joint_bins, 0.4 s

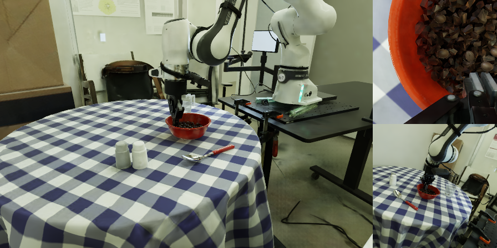R joints 13 33 -8 -121 8 154 5, 575 44 40, 1 0 -100, 9 100 0, 7. Camera 851 763 347, -38 -85 -37, -91 41 0

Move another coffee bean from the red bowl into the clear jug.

128 98 125 121 118 106 109 0
